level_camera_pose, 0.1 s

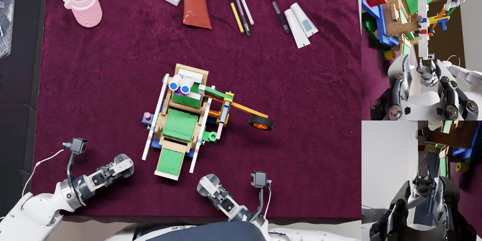R 57 1201 141, -71 -9 70, 4 99 16, 44. L -130 1199 186, 87 -7 48, 2 -98 -18, 43. Camera 1326, 0 97 24, 100 0 0
R514800285429491570504599516044 L467800297587493548502402482043

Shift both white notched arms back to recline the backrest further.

R514800285429491570504599516043 L468800296588493548502402482043
